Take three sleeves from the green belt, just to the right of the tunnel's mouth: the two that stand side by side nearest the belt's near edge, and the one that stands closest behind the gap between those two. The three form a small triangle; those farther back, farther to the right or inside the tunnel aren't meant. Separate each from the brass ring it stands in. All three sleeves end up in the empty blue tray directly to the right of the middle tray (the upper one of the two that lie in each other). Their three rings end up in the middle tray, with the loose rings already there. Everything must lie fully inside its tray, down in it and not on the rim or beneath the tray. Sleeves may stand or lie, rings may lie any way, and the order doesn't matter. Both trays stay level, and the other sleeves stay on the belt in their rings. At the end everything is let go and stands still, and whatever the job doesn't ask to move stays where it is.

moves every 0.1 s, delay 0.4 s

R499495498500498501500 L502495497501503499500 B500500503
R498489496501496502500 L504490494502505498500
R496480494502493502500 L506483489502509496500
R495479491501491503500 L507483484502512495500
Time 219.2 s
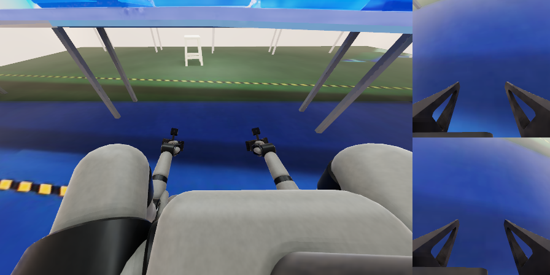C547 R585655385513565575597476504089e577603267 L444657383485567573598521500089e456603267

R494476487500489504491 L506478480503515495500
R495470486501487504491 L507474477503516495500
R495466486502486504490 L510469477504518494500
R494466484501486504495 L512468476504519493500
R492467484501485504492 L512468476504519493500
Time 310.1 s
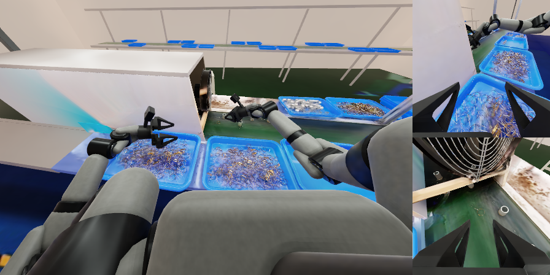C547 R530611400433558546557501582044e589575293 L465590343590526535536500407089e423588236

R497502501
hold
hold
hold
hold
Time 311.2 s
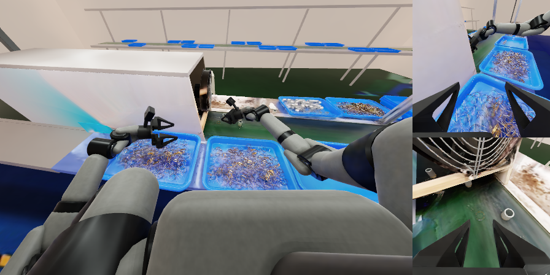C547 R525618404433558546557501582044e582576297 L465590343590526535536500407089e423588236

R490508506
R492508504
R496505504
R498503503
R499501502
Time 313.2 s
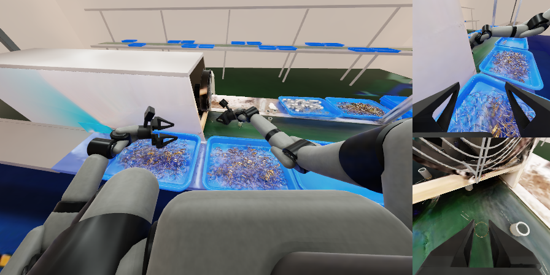C547 R518619407432558545556501583028e574575301 L465590343590526535536500407089e423588236

R500505497
R499503498
R499503498
R499503498
R500502498
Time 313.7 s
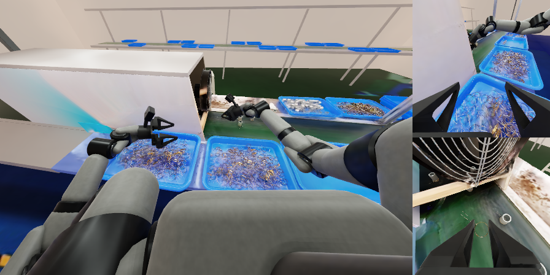C547 R525612404433558546556499583028e583574297 L465590343590526535536500407089e423588236

hold
hold
hold
hold
R506498488500497500490
R512497477500495500490
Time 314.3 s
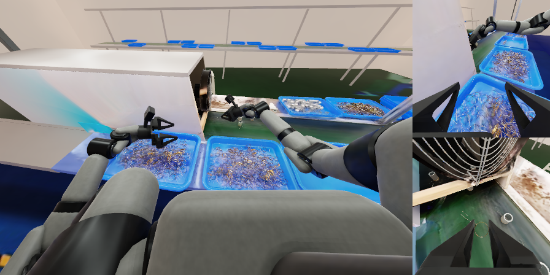C547 R525612404433558546556500583028e585574296 L465590343590526535536500407089e423588236

R521498463499491500490
R527500454499489499490
R530500444499487499490
R529499437500485499490
R529498435500484499490
R528500434500484499490
R526501433499484499490
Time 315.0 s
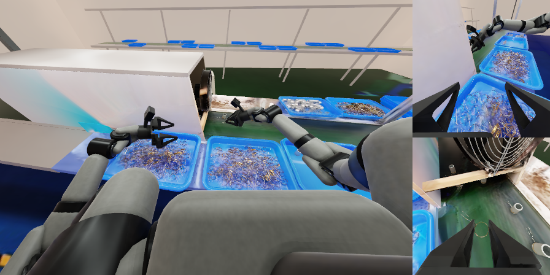C547 R531611387427558535544501590028e597574287 L465590343590526535536500407089e423588236

R525503432499484498490
R522512441499487498490
R519521449499489498490
R513527465499494499490
R508527479499497499490
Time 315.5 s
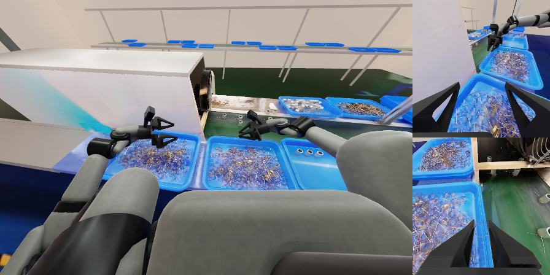C547 R544610355420557515518500598028e617564267 L465590343590526535536500407089e423588236

R503517492
R502510497
R500501500502499501518
R500499501502499501518
R500499500501499500513
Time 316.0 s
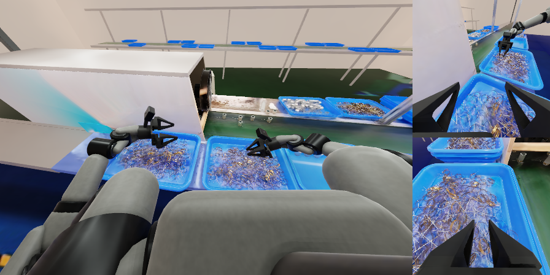C547 R551621336420559504507502600028e623555259 L465590343590526535536500407089e423588236

R500498501
R500498501
R500498501
R500498500
R500498500
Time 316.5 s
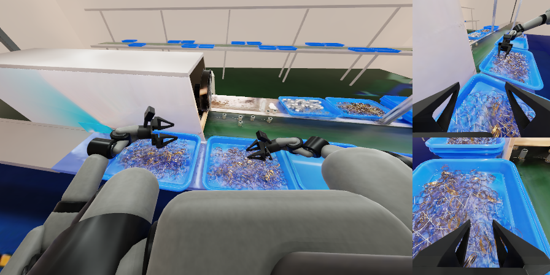C547 R551622336419559504506502600043e623556258 L465590343590526535536500407089e423588236

hold
hold
hold
hold
R500489500
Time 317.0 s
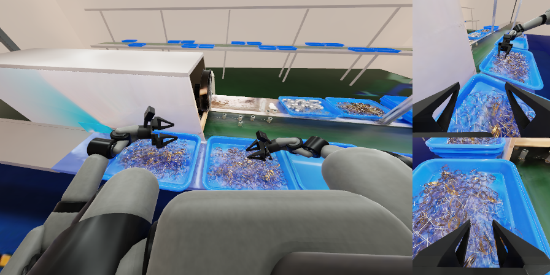C547 R551622336419559504506501600043e623555258 L465590343590526535536500407089e423588236

R500479500
R500466502
R501457508
R502456513
R502459515
R501468513
R500475511
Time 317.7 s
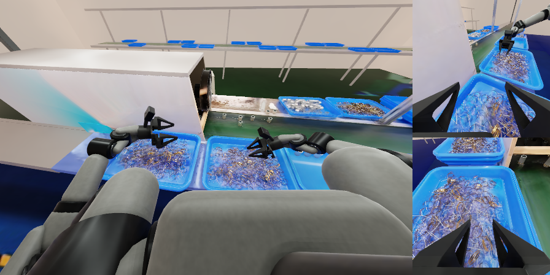C547 R551615336419558503505503600043e624549259 L465590343590526535536500407089e423588236

R499486506
R499493502
R500498500
hold
hold
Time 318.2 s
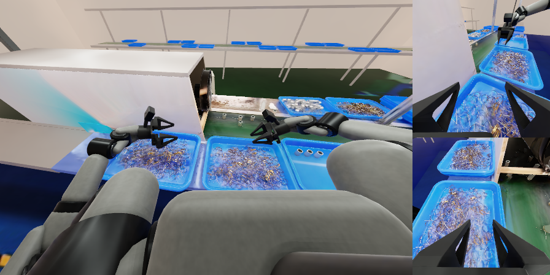C547 R552599342419559504505501600043e624539261 L465590343590526535536500407089e423588236

hold
hold
hold
hold
hold
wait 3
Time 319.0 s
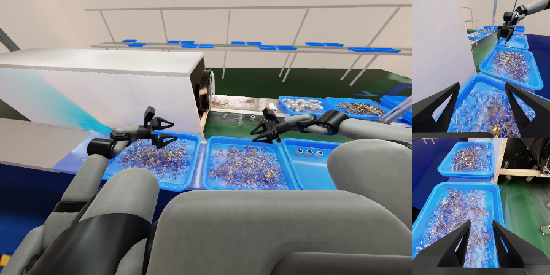C547 R552598342419559504505501600043e624539261 L465590343590526535536500407089e423588236

hold
hold
hold
hold
hold
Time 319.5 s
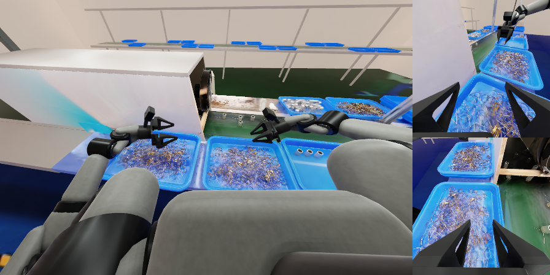C547 R552598342419559504505501600043e624539261 L465590343590526535536500407089e423588236

done
